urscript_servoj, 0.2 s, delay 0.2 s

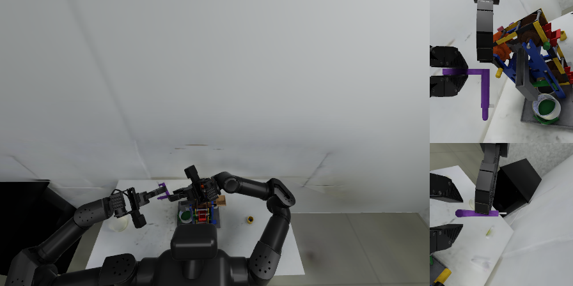R joints -85 -38 68 -122 -141 37 -40, 347 133 336, 16 78 -60, 75 -49 -44, 39. L joints -82 99 -56 -140 -15 -28 -41, 373 182 355, 63 -54 -55, 15 78 -60, 11. Camera -91 -56 1232, 67 -3 -74, -2 -100 2
servoj([-1.4793, -0.6692, 1.1815, -2.1241, -2.4690, 0.6419, -0.6980]) # right
rq_move(163) # right
servoj([-1.4376, 1.7362, -0.9808, -2.4475, -0.2579, -0.4932, -0.7218]) # left
rq_move(229) # left

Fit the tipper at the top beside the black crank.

servoj([-1.4614, -0.6291, 1.2020, -2.1037, -2.4304, 0.6271, -0.6957]) # right
rq_move(190) # right
rq_move(255) # left
